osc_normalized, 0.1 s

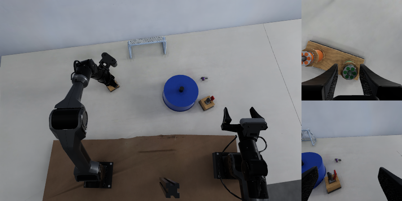R 190 -309 214, 95 -6 -31, -7 -100 -1, 96. L 435 228 72, 23 -20 -95, -67 -74 0, 36. Camera -11 44 991, 33 -1 -95, -7 -100 -1

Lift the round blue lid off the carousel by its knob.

[0.040, 0.039, 0.031, -0.005, 0.091, 0.050, -0.72, -0.002, 0.009, 0.072, 0.000, 0.000, 0.000, 0.24]
